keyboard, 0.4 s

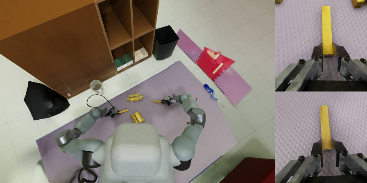R 229 1488 441, -63 77 12, 18 0 98, 17. L -195 1490 333, 61 77 20, 32 0 -95, 17. Camera 1505, -1 94 35, 100 1 0

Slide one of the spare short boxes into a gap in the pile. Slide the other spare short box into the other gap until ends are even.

R> r15 x3 L> a2 r15 x4
